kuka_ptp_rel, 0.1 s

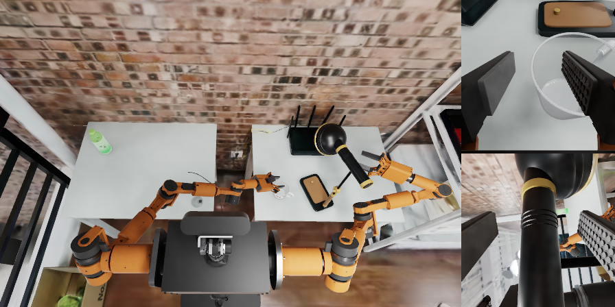R joints 140 -54 -19 -56 61 143 20, 420 -571 443, 45 89 -8, -13 -2 -99, 71. L joints 27 112 27 -51 -34 16 -52, 450 -307 93, 30 -73 -62, -93 -37 -1, 46. Camera -103 -22 1449, 47 -1 -88, 1 -100 2

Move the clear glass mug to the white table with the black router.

R: GRIP(72.0)
L: PTP_REL {A1 -0.28, A2 -0.67, A3 -0.54, A4 -1.68, A5 0.94, A6 0.83, A7 -0.65}
L: GRIP(48.1)
